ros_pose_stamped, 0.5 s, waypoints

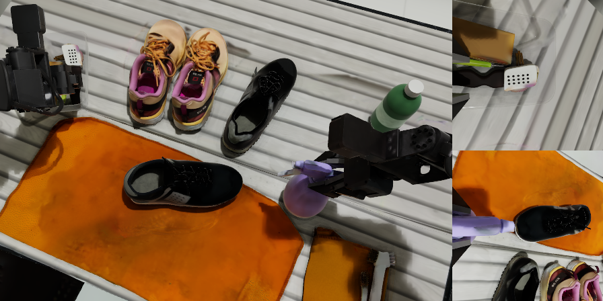R 398 -69 160, -11 56 -82, 98 18 -1, 29. L 455 473 64, 42 21 -88, 44 -90 -1, 35. Camera 163 16 826, 32 11 -94, 33 -94 0
right_pose: {position: {x: 0.3975, y: -0.0694, z: 0.1604}, orientation: {x: -0.612, y: -0.732, z: -0.187, w: 0.233}}
right_gripper: {position: 0.0294}
left_pose: {position: {x: 0.4549, y: 0.4730, z: 0.0638}, orientation: {x: -0.946, y: -0.216, z: -0.236, w: 0.057}}
left_gripper: {position: 0.0345}

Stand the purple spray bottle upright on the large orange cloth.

right_pose: {position: {x: 0.3982, y: -0.0677, z: 0.1837}, orientation: {x: -0.611, y: -0.732, z: -0.190, w: 0.234}}
right_gripper: {position: 0.0000}
left_pose: {position: {x: 0.4554, y: 0.4737, z: 0.0863}, orientation: {x: -0.947, y: -0.212, z: -0.234, w: 0.056}}
left_gripper: {position: 0.0884}
